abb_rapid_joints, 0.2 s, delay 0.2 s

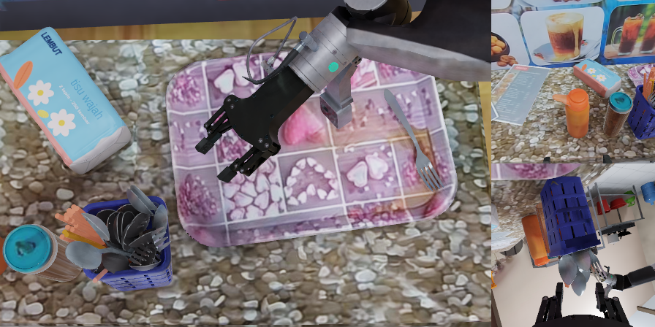R joints 93 38 -115 -78 -97 -1 -65, 388 8 209, -33 87 -37, -93 -24 27, 43. L joints 79 35 -84 -126 -56 30 -49, 259 442 258, 76 -28 -58, -36 -93 -2, 69. Camera 178 53 959, 25 -9 -97, -35 -94 0
T_ROB_R: MoveAbsJ [93.4,38.3,-114.6,-78.0,-97.0,-0.6,-65.5], vmax, fine, tool0;
T_ROB_R: g_MoveTo 42.7;
T_ROB_L: MoveAbsJ [78.8,35.1,-84.4,-126.0,-56.4,30.2,-49.1], vmax, fine, tool0;
T_ROB_L: g_MoveTo 69.4;

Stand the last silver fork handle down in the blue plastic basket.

T_ROB_R: MoveAbsJ [106.1,47.9,-124.4,-90.3,-95.8,-28.7,-54.3], vmax, fine, tool0;
T_ROB_R: g_MoveTo 43.3;
